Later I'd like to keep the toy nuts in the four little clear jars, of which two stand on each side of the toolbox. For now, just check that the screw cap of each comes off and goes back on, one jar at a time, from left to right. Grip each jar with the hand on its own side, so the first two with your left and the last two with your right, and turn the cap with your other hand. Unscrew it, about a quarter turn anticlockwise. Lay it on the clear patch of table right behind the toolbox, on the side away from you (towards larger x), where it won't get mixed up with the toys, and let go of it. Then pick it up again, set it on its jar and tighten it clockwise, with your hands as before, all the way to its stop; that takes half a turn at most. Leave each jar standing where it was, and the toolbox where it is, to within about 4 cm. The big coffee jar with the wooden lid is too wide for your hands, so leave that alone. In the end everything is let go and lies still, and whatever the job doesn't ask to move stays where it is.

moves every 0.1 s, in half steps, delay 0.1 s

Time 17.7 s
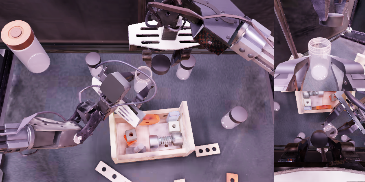C569 R514633316495600501400495494043 L502649318567523571428499569036

R514566514504498501490 L484474440
R506592509504496501490 L487476432501504499490
R490614501503492500490 L492484426
R482624496503490497490 L498492429
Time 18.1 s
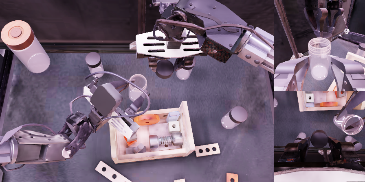C569 R515647317494600503401494491043 L499644309568521571428499569036

R472630491500488494490 L501500441499504501490
R463640485497486491490 L502504448497506503490
R462630484496484490490 L502504459497504503490
R466620486496486490490 L503504466
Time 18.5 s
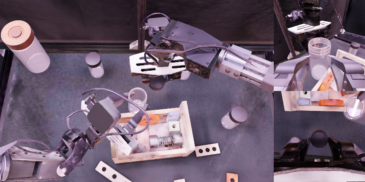C569 R510666316496600502401496484043 L500643301568522570428500570036

R475602491496486490490 L505502470
R473588495496488493490 L506502472
R477566500499490496490 L506500475499504501490
R479556501500492497490 L506498477
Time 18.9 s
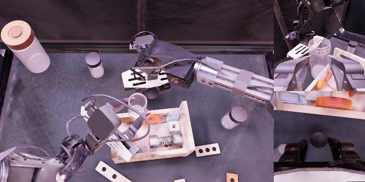C569 R508681315501600499403500478043 L500643298568523570428500570036

R486540497 L506498483
R493534496 L507500485
R493528496 L507500485
R499530496 L506498486
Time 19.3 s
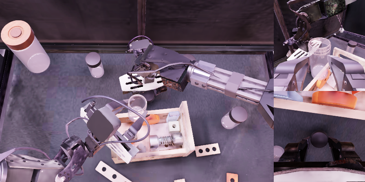C569 R506684315500600500403500476043 L500643298568523570428501570036

R497530494 L506502489
R496528496 L503502494
R496526496 L503500497
R494520497
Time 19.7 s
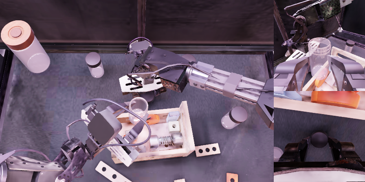C569 R507686315500600500403500476043 L500643296569523569429500571036

R494516497
R494512497
R494512497
R494512497
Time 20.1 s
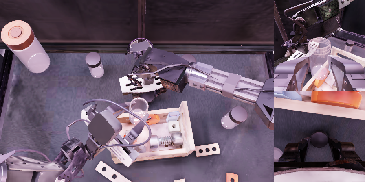C569 R507687315501600499403501476043 L500643296569523568430500571036

R494512497
R494508497
R496508499
R497506497
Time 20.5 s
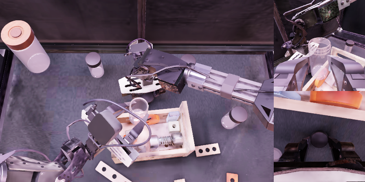C569 R506687315501600500403501475043 L500643296569523568430500571036

R499506499
R499506499
R499506499
R499506499
R500506497
R500506497
R500506497
R500506497
R500506497
R500506497
R500506497
R500506497
R500506497499500499514
R500506497499500499511
R500506497499500499509
